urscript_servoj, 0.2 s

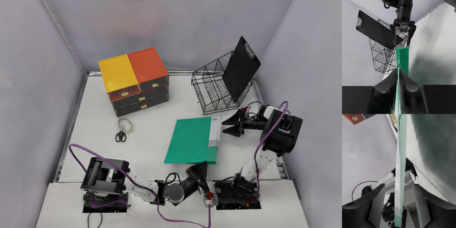R joints -27 111 65 -68 -67 -8, 282 -273 128, 28 90 -34, -38 -23 -90, 48. L joints -99 103 42 63 -42 59, 69 -140 196, 54 -84 4, -43 -31 -85, 2. Camera -162 9 970, 53 -1 -85, -2 -100 0
servoj([-0.4683, 1.9310, 1.1325, -1.1883, -1.1781, -0.1414]) # right
rq_move(121) # right
servoj([-1.7273, 1.7908, 0.7347, 1.0969, -0.7273, 1.0311]) # left
rq_move(250) # left

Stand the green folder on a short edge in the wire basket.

servoj([-0.4052, 1.9081, 1.0720, -0.9885, -1.2346, 0.0199]) # right
rq_move(119) # right
servoj([-1.7261, 1.7914, 0.7335, 1.0855, -0.7224, 1.0347]) # left
rq_move(255) # left
